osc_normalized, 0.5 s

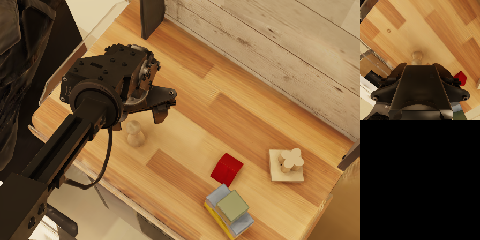R 238 77 88, 1 1 -100, 74 -68 0, 44. Camera 74 -109 767, 27 19 -94, 59 -81 0

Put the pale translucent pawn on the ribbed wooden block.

[-0.010, 0.018, -0.012, -0.003, 0.004, 0.001, -0.58]
